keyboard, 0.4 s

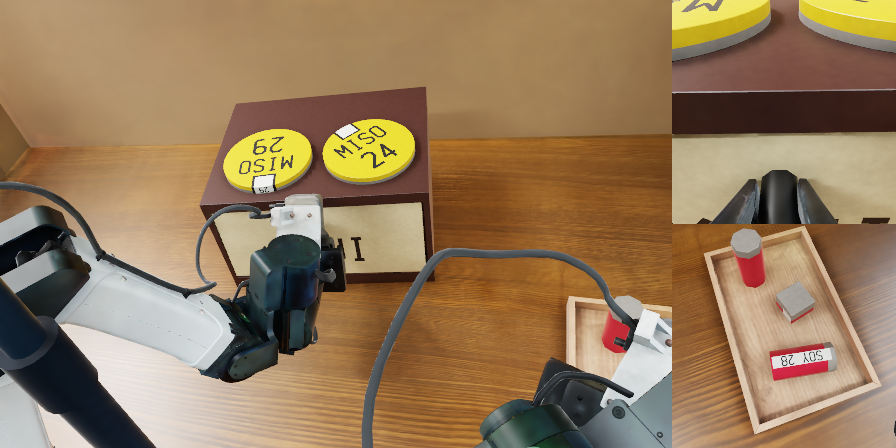R 171 498 221, 40 72 57, 82 0 -57, 95. L -123 562 547, 9 20 98, 100 1 -9, 16. Camera 700, -12 71 70, 99 16 0

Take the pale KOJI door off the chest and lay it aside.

L> f6 s3 k4 x16
